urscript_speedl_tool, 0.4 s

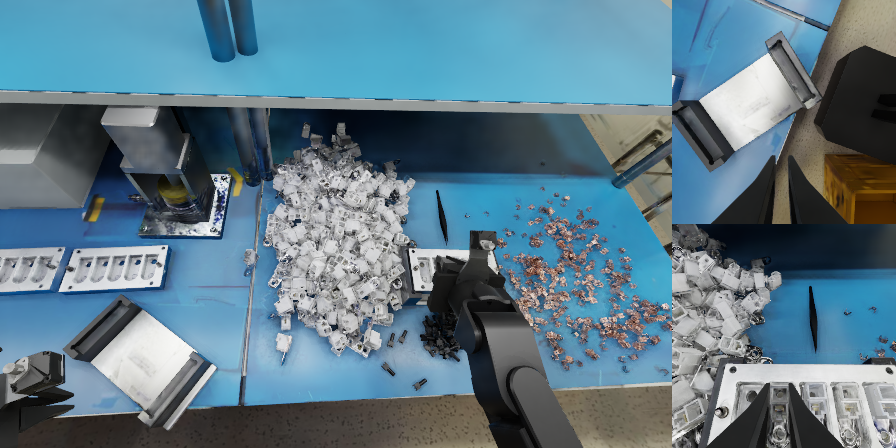R 224 476 213, -1 57 82, 100 1 1, 13. L -273 420 1, 31 94 14, 41 0 -91, 9. Camera 553, 7 86 51, 100 -8 0

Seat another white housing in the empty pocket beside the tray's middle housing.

speedl(in_tool([0.003, 0.007, -0.007, 0.01, 0.01, -0.01]), a=5) # right
rq_move(190) # right
speedl(in_tool([0.000, 0.000, 0.000, 0.00, 0.00, 0.00]), a=5) # left
rq_move(232) # left
